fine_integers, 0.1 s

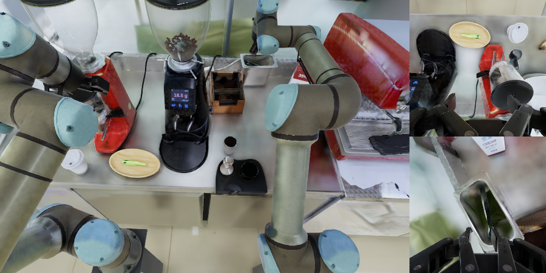R 877 -178 217, 40 -8 -91, -81 44 -40, 38. L 370 392 417, 45 1 -89, -2 100 0, 87. Camera -114 49 934, 55 0 -83, 4 -100 2
87709,-17752,21685,-14654,23856,-4076,3833,37022,39188,41724,-212,26697,35,8734

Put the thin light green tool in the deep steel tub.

87700,-17642,21899,-14655,23835,-4102,3807,37023,39188,41728,-212,26697,34,8737
